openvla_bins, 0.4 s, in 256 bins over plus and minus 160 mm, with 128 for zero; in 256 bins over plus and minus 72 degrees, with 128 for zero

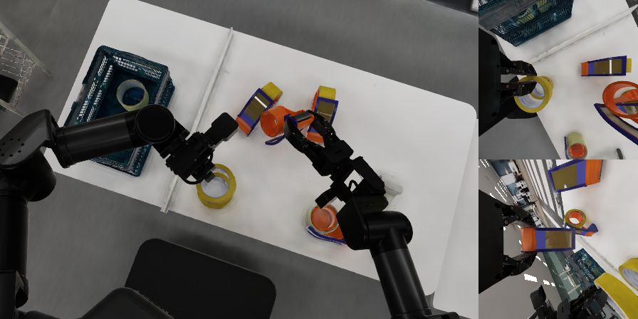R 142 -100 1079, -58 -73 37, -77 33 -55, 60. L -93 31 1159, 7 17 98, 70 69 -17, 14. Camera 1293, 1 -19 -98

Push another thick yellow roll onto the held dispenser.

120 137 132 138 106 138 49 138 103 84 137 165 89 0
